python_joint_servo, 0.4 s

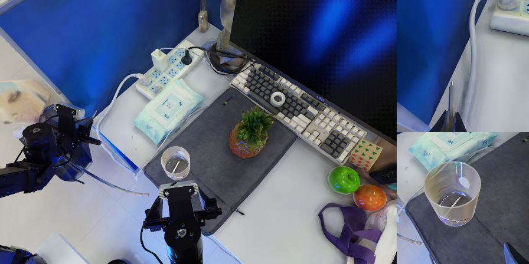R joints 49 109 77 -2 1 -1, 372 104 148, 56 60 -57, 74 -68 0, 87. L joints 28 96 31 38 9 6, 378 479 59, 83 27 -49, 31 -95 0, 5. Camera 320 15 773, 30 23 -92, 61 -79 1
right.servo_j([0.853, 1.894, 1.346, -0.030, 0.015, -0.011])
right.gripper.move(0.087)
left.servo_j([0.494, 1.684, 0.541, 0.666, 0.165, 0.099])
left.gripper.move(0.005)

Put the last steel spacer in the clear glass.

right.gripper.move(0.088)
left.servo_j([0.469, 1.650, 0.553, 0.612, 0.140, 0.093])
left.gripper.move(0.000)
